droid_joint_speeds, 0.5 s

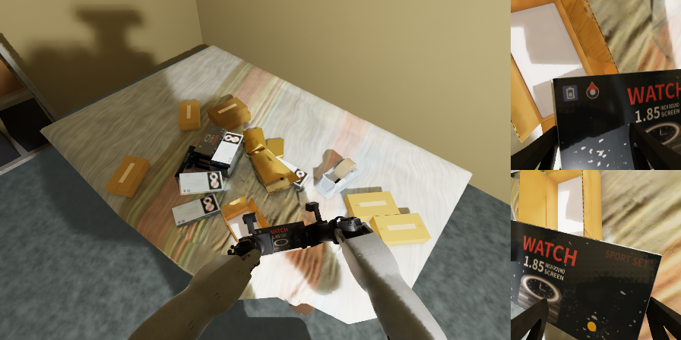R joints -1 -14 15 79 -10 -50 33, 520 -103 188, 27 57 -78, 44 -79 -42, 79. L joints 5 23 -44 -89 72 23 -40, 495 39 189, 51 -21 -83, 8 -95 29, 57. Torso joints -275. Base. Camera 159 58 1045, 60 0 -80, 0 -100 0

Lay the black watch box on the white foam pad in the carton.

[0.00, 0.00, 0.00, 0.00, 0.00, 0.00, 0.00, 0.13, 0.00, 0.00, 0.00, 0.00, 0.00, 0.00, 0.00, 0.37, 0.000, 0.009, 0.049, -0.100]
